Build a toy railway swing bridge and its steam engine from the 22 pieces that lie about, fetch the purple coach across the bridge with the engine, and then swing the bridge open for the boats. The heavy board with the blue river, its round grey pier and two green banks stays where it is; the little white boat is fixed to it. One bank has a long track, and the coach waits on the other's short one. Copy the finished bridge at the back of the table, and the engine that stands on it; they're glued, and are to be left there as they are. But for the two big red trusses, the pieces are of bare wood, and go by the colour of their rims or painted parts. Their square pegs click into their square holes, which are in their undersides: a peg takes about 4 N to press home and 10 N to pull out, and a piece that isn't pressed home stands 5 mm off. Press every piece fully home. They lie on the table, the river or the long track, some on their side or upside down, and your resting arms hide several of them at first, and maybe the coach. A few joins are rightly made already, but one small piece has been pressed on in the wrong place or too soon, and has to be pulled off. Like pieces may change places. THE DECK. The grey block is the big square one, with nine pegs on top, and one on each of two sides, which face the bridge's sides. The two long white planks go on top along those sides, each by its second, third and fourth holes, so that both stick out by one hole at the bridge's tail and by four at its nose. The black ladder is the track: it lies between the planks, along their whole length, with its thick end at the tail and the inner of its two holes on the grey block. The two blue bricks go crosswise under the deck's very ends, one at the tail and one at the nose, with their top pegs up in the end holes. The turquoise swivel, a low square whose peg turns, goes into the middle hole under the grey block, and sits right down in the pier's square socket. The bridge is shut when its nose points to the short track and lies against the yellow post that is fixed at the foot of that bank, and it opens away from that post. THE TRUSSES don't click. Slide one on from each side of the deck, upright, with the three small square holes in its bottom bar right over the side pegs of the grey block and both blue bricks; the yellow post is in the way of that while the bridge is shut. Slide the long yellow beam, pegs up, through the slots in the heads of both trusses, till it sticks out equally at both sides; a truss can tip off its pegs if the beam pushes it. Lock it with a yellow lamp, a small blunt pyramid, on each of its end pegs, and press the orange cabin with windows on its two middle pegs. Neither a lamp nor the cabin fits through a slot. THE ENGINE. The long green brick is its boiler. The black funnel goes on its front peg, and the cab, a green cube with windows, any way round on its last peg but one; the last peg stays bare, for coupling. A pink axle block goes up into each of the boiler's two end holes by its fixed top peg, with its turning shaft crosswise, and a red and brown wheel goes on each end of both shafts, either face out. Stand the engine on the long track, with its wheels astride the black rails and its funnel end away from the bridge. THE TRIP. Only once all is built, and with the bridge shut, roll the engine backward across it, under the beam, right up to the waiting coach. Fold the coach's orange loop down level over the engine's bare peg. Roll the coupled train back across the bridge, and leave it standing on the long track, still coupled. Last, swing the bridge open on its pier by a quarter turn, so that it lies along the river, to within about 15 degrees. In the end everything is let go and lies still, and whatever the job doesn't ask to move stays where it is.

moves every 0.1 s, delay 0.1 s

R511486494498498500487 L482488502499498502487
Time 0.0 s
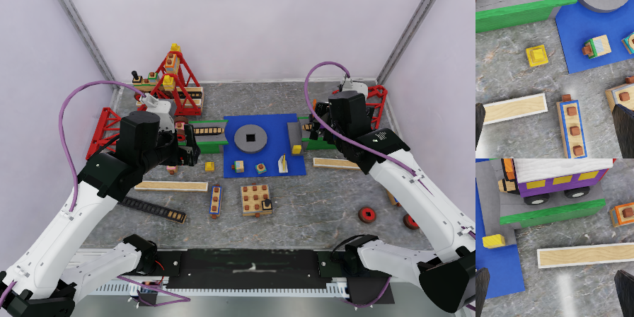C561 R567654362517557580598497481087 L463650346530558575595481476086

R523473489496496501487 L463475503497495505487
R533458484495494501477 L447462505497493507477
R535444482497492502486 L444452504497494508485
R532443478496489501477 L447455500496497508477
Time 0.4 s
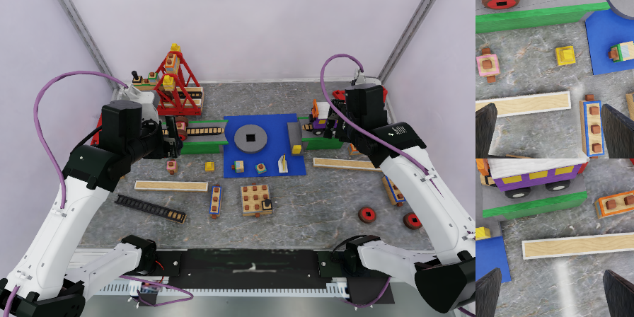C561 R575648360517562577598498481065 L451643349520561577598485487065

R529449476494487501486 L448462497493499509486
R528456474492486500479 L448465495492500509479
R527460475490486500488 L449464494492500509488
R525464476489485500492 L451463494493501509492
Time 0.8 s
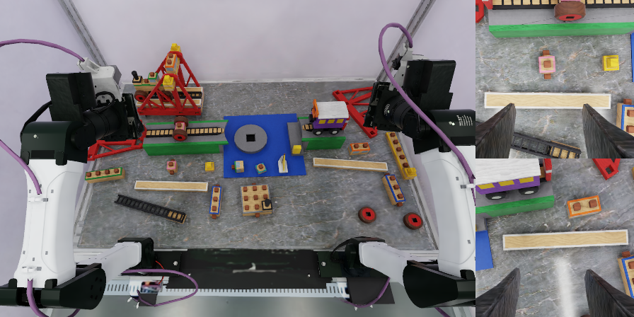C561 R588630355512563577599500484040 L432630351506566575600493498041

R525464476489485501500 L452463494493501508500
R512477481491486501500 L470477493494503505500
R499491485493488501500 L488490491495505503500
R489502488495489501500 L505501489496506500500
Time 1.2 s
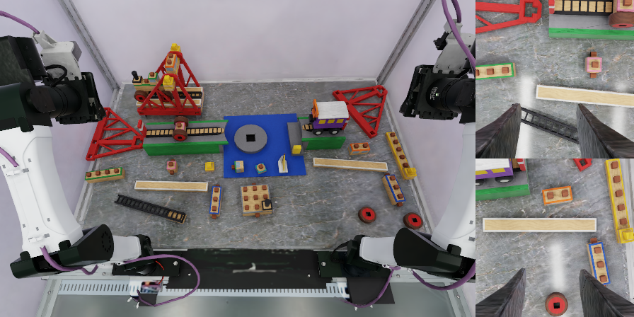C561 R599619350508569572599499489036 L415619353497569572600501504037

R489501492497492501500 L508499491499505499500
R493497497500494500500 L506495496501504499500
R495495500502496499500 L506494497502504500500
R497494501502497499500 L505494498502503500500
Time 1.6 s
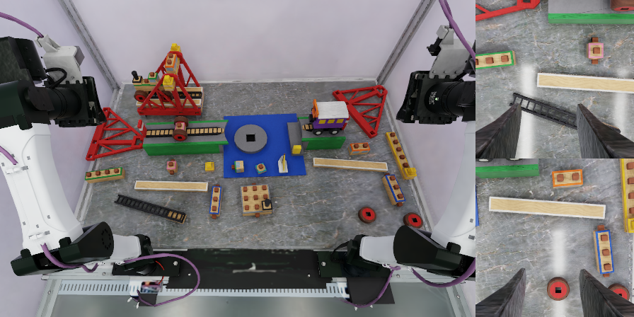C561 R597621347503572569600501495036 L416620350499572569600501501037

R498495502502498499500 L504493499502502500500
R499495501 L502494499
R500499501 L501496500
hold
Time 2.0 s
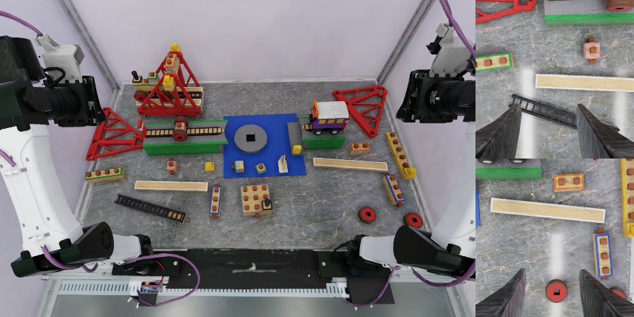C561 R596619348502571570600500498036 L417619350500571570600500499037

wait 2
L496511501497493497500
L492522502494487494500
L488532503492480492500
L483538505490475491500
L480537507491472492500
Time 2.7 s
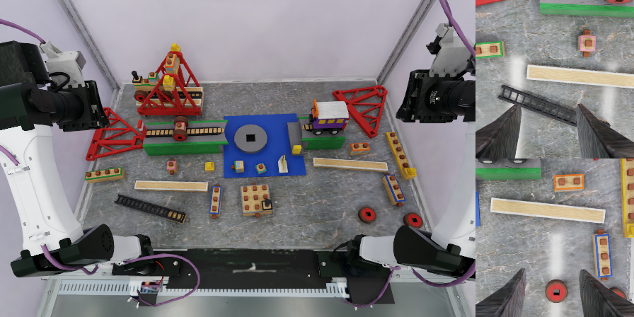C561 R596619348502571570600500498036 L417625349499576565600495507037

L478536508493471492500
L476537509493470493504
L475538508493469494500
L474537508494468495506
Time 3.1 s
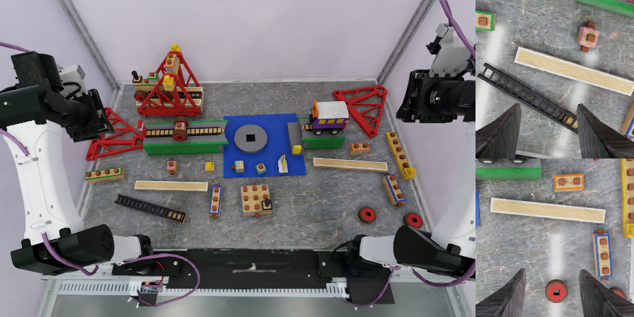C561 R596619348502571570600500498036 L414636350493582557595488529038

L474539508494467496500
L473541508493467497506
L472543508493466497500
L471544508493466498509
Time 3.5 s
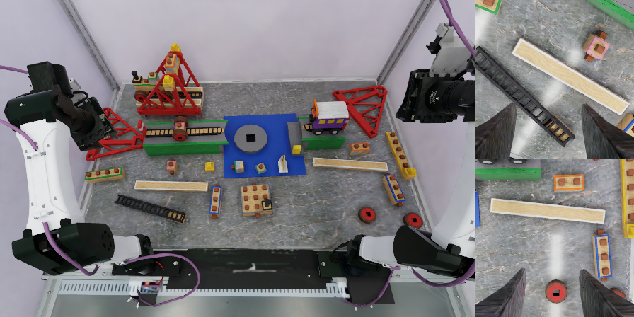C561 R596619348502571570600500498036 L410646350485586548584486552045

L471545507493466499507
L471545506494466500508
L471545506494466501500
L471546505494465502500
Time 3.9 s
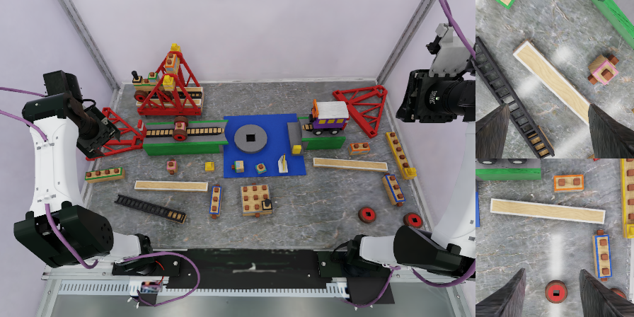C561 R596619348502571570600500498036 L406657352477590537567487573054

L471546504494465503500
L471548503494465504500
L470548501494465505500
L469548500495465507500
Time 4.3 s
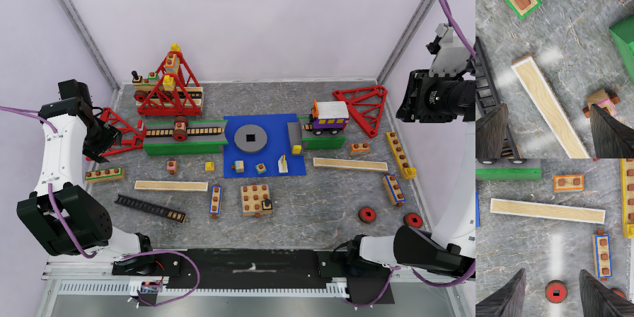C561 R596619348502571570600500498036 L401670354470592524545491589055

L469548499495465508500
L471546498495467509500
L472542497496470510500
L475537496496474510500
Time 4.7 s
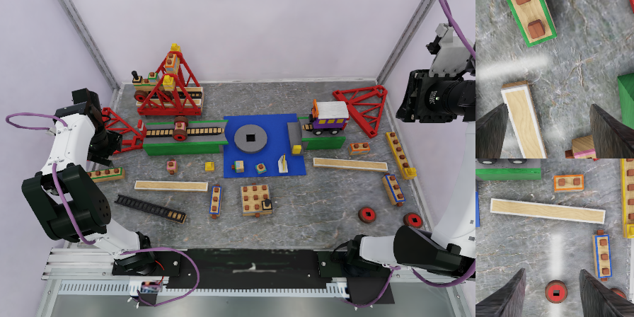C561 R596619348502571570600500498036 L397682355463592511520496598055

L479526493496481509500
L481522493496483508500
L483520491496485508500
L484522490495486507500
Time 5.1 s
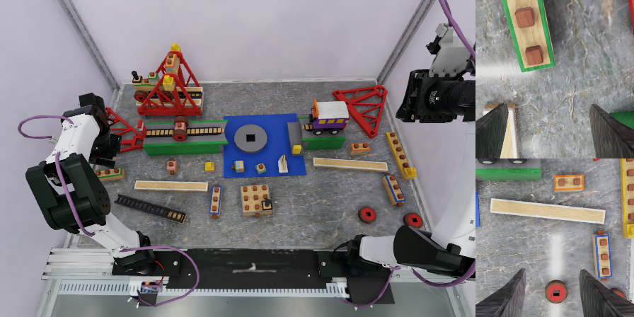C561 R596619348502571570600500498036 L394688357458591506504496600055

L485523488494488507500
L486522488494489507500
L486520488493489507500
L487519488493489507500
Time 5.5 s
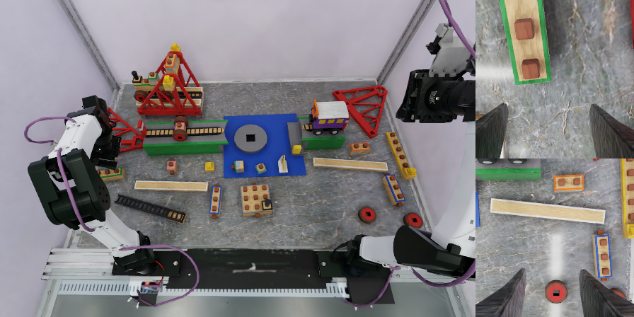C561 R596619348502571570600500498036 L392691357456590503497496600055

L487519488493490507500
L488515488494492506500
L489511488495494506500
L490509487494495506500
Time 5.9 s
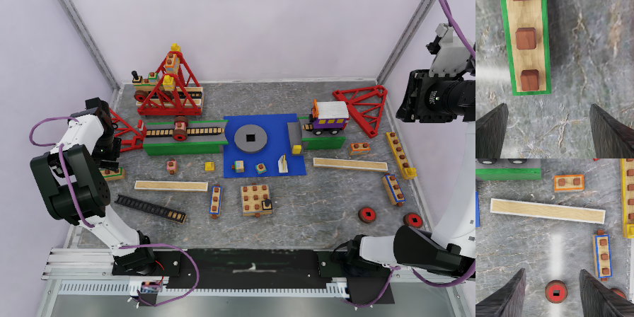C561 R596619348502571570600500498036 L391694358455589499491496600055

L491509486494496505500
L491510486493496505500
L492510486493496505500
L492509487494496504500
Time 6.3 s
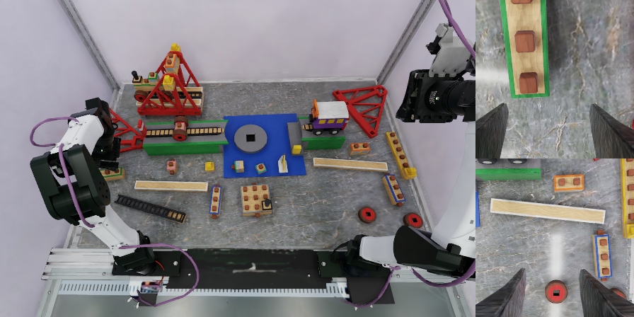C561 R596619348502571570600500498036 L390695357454589498490496599055

L494507489495497503500
L496502493497499502500
L497500496
L499500497
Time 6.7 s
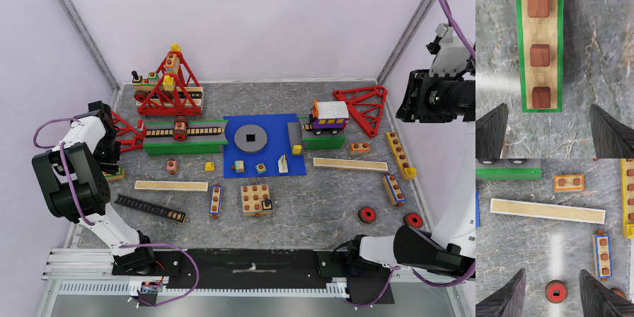C561 R596619348502571570600500498036 L389696355451587494487500599055

L500500497
L500500498
hold
hold
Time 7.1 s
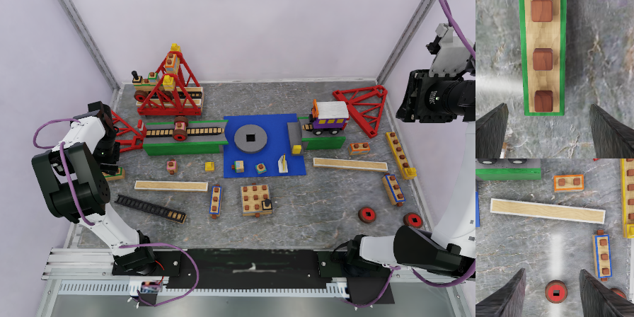C561 R596619348502571570600500498036 L389697355450586493487500599055

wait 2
L498507498500500500500
L495513496500499500500
L493517495
L493513499500499500500
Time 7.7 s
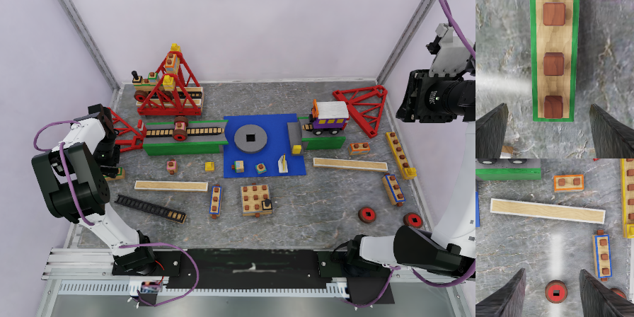C561 R596619348502571570600500498036 L388699352451587491486502599055

L494512504
L495511507
L496511506
L495511505
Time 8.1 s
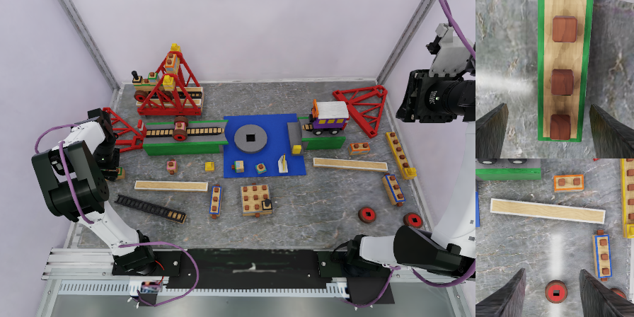C561 R596619348502571570600500498036 L387702351451587489484503599055

L495511504
L495511504
L496509505
L497506506
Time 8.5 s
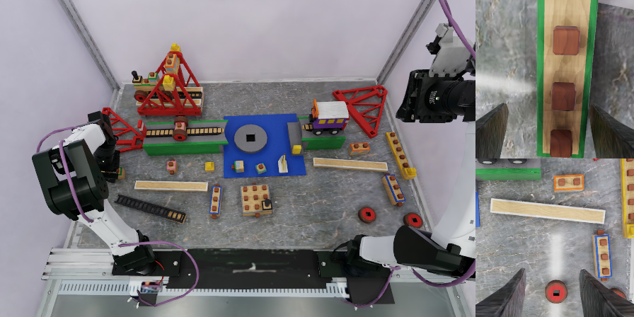C561 R596619348502571570600500498036 L386705351451587489484503599055

L498504506
L499503505
L499502504
L500502503
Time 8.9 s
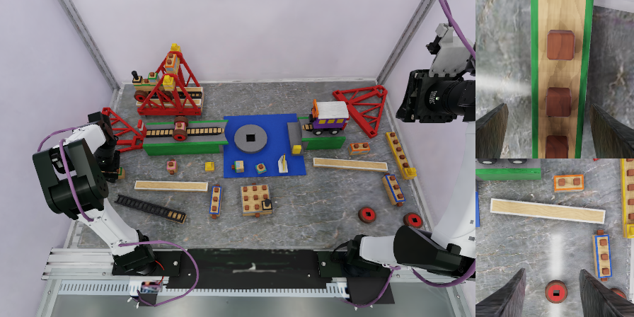C561 R596619348502571570600500498036 L385706352451587490485502599055

L500502502
hold
hold
hold
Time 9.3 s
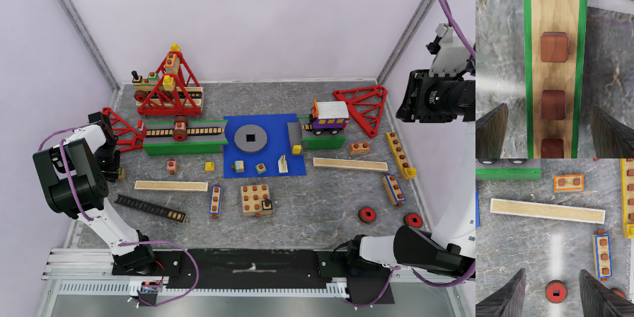C561 R596619348502571570600500498036 L385706352451586491485502599055

hold
L501500500500500500462
L501500500500500500462
L501500500500500500473
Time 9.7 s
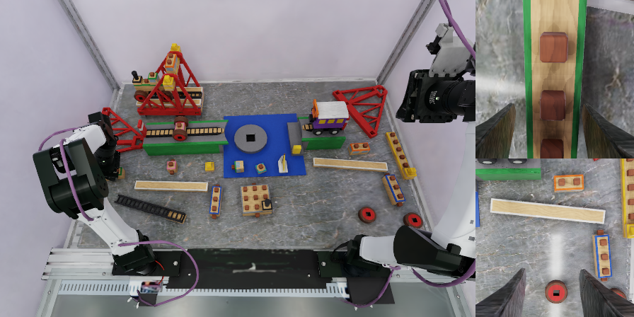C561 R596619348502571570600500498036 L385706352450586491485502599038

L501500500500500500486
L501500500500500500486
L501500500500500500486
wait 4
L502484500
L504468501
L516462505501503500490
L527456511503505500490
